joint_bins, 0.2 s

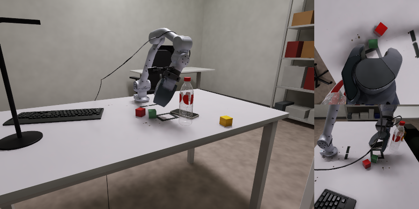R joints 4 122 -98 75 -25 -150, 363 -74 93, -12 -43 -89, -92 40 -7, 73. Camera 1114 -517 334, -83 48 -28, 50 87 0

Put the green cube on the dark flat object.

126 131 128 129 126 115 180
